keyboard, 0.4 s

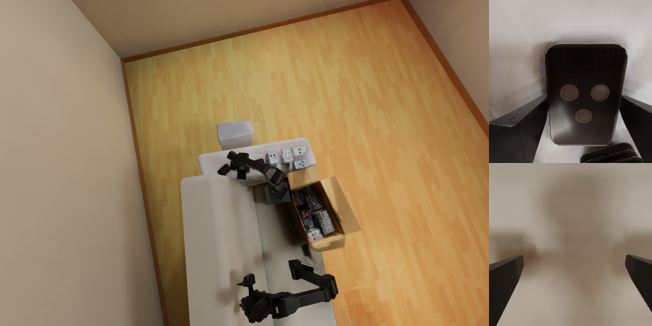R -18 1044 -419, -76 64 -11, -14 0 99, 86. L -5 1315 274, 3 100 0, 13 0 99, 56. Camera 1329, 0 97 23, 100 0 0

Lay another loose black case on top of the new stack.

L> d8 r38 w5 q2 x41
